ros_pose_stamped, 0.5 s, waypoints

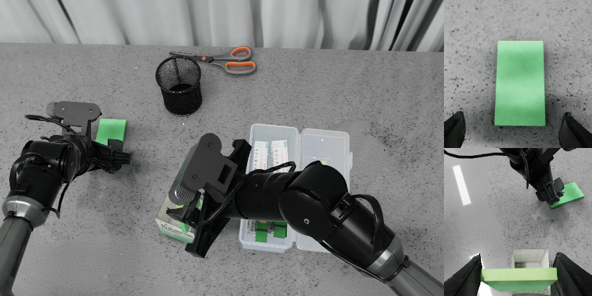R 243 82 232, 25 73 -63, 94 -34 -2, 55. L 393 281 68, 58 2 -81, -2 -100 -4, 74. Camera 3 5 859, 45 4 -89, 4 -100 -2
right_pose: {position: {x: 0.2431, y: 0.0824, z: 0.2317}, orientation: {x: -0.741, y: -0.518, z: -0.346, w: 0.253}}
right_gripper: {position: 0.0555}
left_pose: {position: {x: 0.3934, y: 0.2813, z: 0.0682}, orientation: {x: -0.952, y: 0.017, z: -0.304, w: 0.016}}
left_gripper: {position: 0.0738}

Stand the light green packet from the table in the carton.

right_pose: {position: {x: 0.2555, y: 0.0833, z: 0.2252}, orientation: {x: -0.745, y: -0.516, z: -0.349, w: 0.239}}
right_gripper: {position: 0.0499}
left_pose: {position: {x: 0.4019, y: 0.2775, z: 0.0798}, orientation: {x: -0.943, y: 0.004, z: -0.334, w: 0.000}}
left_gripper: {position: 0.0742}
